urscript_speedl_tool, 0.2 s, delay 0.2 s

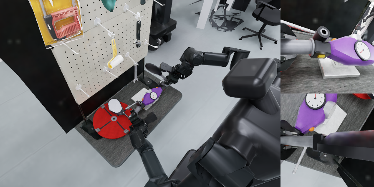R 186 885 799, -37 87 33, 24 -26 94, 19. L -34 974 597, -16 43 89, 49 81 -30, 29. Camera 1069, 0 79 62, 100 0 0

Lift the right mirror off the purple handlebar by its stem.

speedl(in_tool([0.001, -0.007, 0.003, 0.04, 0.01, -1.39]), a=5) # right
rq_move(222) # right
speedl(in_tool([0.000, 0.000, 0.000, 0.00, 0.00, 0.00]), a=5) # left
rq_move(255) # left
